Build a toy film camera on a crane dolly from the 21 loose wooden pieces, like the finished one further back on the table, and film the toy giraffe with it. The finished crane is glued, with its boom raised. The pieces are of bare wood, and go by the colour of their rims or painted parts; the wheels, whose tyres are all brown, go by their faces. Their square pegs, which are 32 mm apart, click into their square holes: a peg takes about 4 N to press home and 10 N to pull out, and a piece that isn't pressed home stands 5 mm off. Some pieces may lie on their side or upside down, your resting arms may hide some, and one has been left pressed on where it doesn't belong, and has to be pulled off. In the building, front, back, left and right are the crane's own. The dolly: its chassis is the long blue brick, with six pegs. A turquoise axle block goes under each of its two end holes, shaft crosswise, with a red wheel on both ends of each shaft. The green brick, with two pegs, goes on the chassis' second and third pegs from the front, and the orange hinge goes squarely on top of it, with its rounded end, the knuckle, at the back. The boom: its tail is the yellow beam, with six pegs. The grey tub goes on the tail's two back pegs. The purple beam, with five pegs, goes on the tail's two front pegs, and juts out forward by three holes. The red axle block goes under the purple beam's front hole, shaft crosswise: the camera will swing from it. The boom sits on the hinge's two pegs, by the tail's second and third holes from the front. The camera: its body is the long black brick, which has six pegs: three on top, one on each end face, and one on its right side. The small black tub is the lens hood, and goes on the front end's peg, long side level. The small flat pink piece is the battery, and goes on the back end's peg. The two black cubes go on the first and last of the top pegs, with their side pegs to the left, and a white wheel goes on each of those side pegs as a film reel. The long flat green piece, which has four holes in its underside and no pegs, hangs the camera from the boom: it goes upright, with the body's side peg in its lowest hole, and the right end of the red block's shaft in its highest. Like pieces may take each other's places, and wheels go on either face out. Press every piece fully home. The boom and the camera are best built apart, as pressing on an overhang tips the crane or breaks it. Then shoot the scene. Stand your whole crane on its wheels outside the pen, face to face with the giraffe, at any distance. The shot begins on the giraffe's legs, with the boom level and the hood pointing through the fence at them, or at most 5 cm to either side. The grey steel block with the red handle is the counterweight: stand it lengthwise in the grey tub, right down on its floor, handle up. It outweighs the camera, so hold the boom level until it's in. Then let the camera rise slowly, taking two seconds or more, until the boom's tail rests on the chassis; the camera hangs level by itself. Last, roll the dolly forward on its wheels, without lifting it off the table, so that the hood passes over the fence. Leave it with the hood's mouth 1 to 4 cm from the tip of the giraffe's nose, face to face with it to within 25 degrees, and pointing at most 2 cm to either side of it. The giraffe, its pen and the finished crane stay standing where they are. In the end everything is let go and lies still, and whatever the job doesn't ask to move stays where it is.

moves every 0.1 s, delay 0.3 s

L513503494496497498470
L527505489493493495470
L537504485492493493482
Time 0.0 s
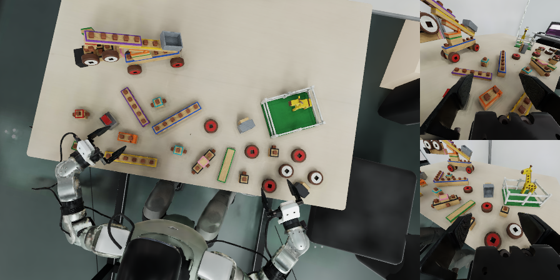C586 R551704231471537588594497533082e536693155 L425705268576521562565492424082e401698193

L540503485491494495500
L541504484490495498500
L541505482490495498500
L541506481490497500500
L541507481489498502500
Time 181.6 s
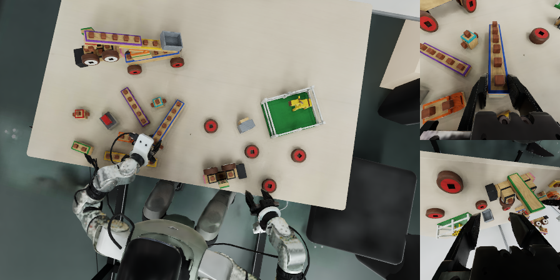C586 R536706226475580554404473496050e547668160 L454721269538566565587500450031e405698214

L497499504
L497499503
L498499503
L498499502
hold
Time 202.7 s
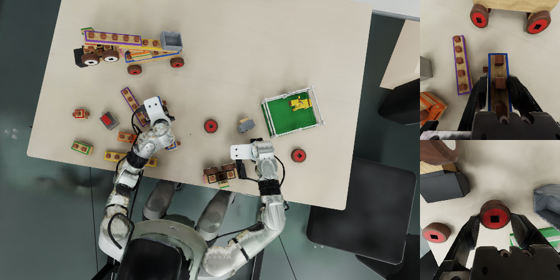C586 R538728257495600503494497600051e543674210 L455719295479571567595498532031e434699234

R466475508509504522490 L524478480509515484490
R466475509509504523490 L525479480509515484490
R466475510509504523490 L524480480509514484490
R467475509508505523490 L524481479509514484490
R466474509508505523490e502500496 L524482479509515484490
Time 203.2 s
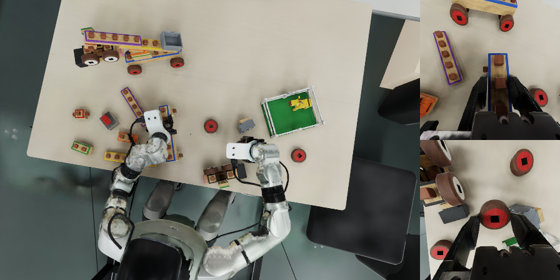C586 R524718261465592515504485599051e545673207 L464714286509566574597476510031e429704228

R465473509507504523490 L524482479509515484490
R466475509506503522490 L522483480508514485490
R468479508505503520490 L518484483507511487490
R472482506505502517490 L515486487506509488490
R477487505504501512490 L511487490506507490490
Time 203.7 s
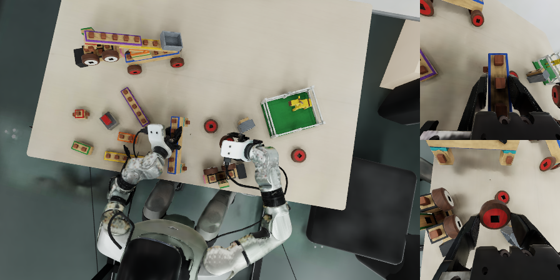C586 R511709264439575527517479596051e545674206 L474710275539554574589456485031e426708221

R480491505503500509490 L509489492505505492490
R483494505502500506490 L507489494504504493490
R487496504501500505490 L506491496503503494490
R489496503501500504490 L505492496503503495490
R489496503501500504490 L504492497503502496490
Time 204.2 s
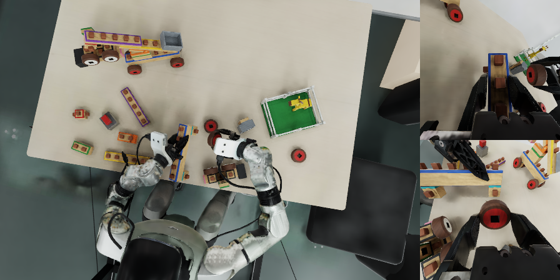C586 R501705267428562532523479595051e544677207 L479707270554545571581447473031e424710216

R490496503501501504490 L505492497503502496490
R489496503501500505490 L505493497503502496490
R492496501501500504490 L504494497502501496490
R495496500 L502494499502500497490
R498496500 L501494500
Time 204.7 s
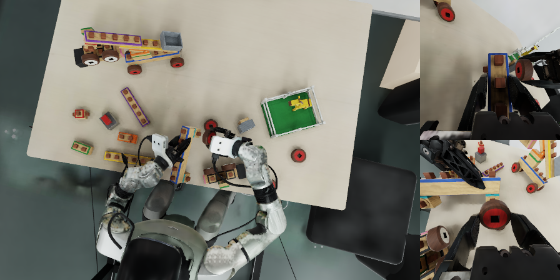C586 R498705268426559533525480595051e543678208 L482706268559541570577445467031e424710215

R498495500 L500495501
R498496500 L500495500
R498497500 L500495500
R499498500 L500496501
L500498501
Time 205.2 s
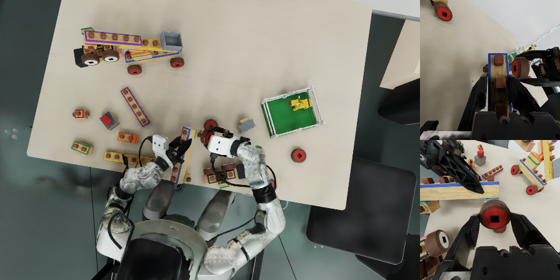C586 R496705268425557533526480594051e543679208 L482706268560539570576444467031e424711214

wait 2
R497501501
R495502502501499500490
R492504502
R494505502
R497505502
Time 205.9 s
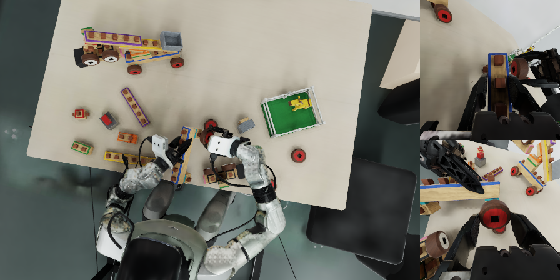C586 R496704269424557533526479594051e543679208 L482705268560538570576444467031e424711214

R497505502
R497505502
R497505502
R499504502
R500504502
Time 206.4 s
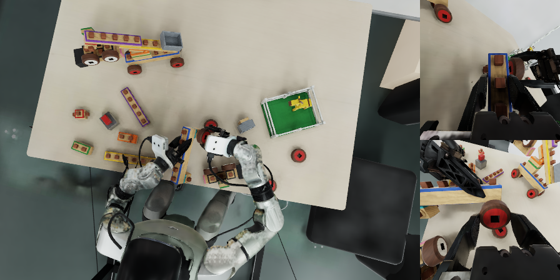C586 R493705269423555533525479595051e542680209 L482705268560538570575444467031e424711214

R500503501
R500503501
R500503501
R500503501
R500503500
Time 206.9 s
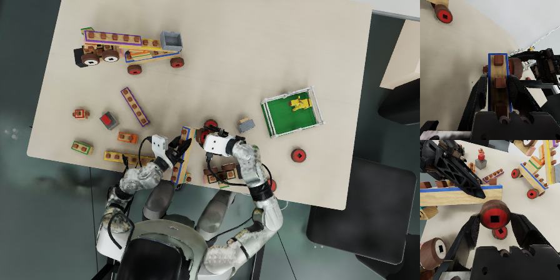C586 R493706269424556533525479594051e541680210 L482705268560538571576444467031e424711214

R500502500
hold
hold
hold
hold
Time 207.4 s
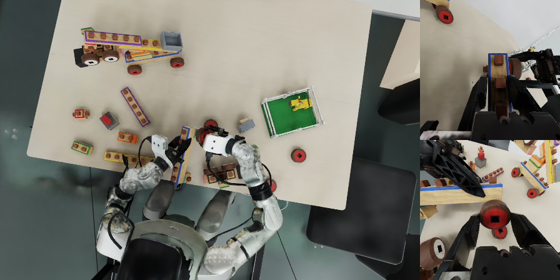C586 R493706270424557533525479594051e541680210 L482705268560538571576444466031e424711214

R497502500 L504498498500502498490
R494504500500499501490 L507495496500504496490
R491506499 L515489491501508493490
R489507498499499501490 L520485488502511490490
R490506496 L521485487502512490490
R491506496498497501490 L518485488502511491490
R490505496499493501490 L517485488502510492490
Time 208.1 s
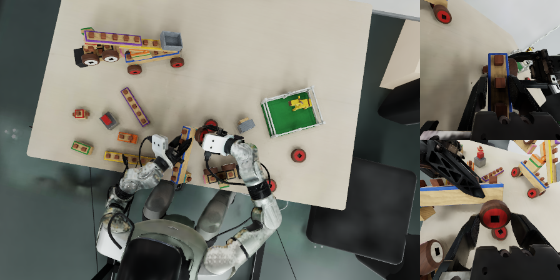C586 R492707270425556534526479594051e540681210 L483704268561537570574443466031e424711214

R490505496499495501490 L517485488502509492490
R491504495498497501490 L518484487502509492490
R494503495499499501490 L513487490502507494490
R495502496 L510490492502505496490
R496501496 L507492493501504497490
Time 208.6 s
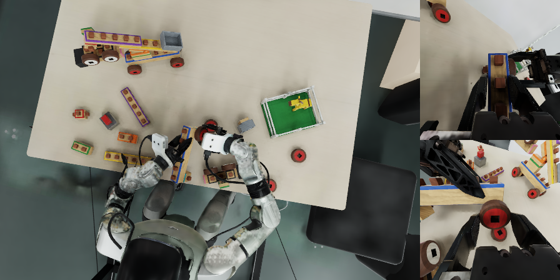C586 R491708271424557533525478594051e540681211 L482705269561537570574442466031e423711215

R496501497 L507492494501504497490
R497501497499499501490 L505493495501503497490
R498500498 L504495496501502498490
R499499498 L502497497501501499490
R500499498500500500490 L500499499501500500490
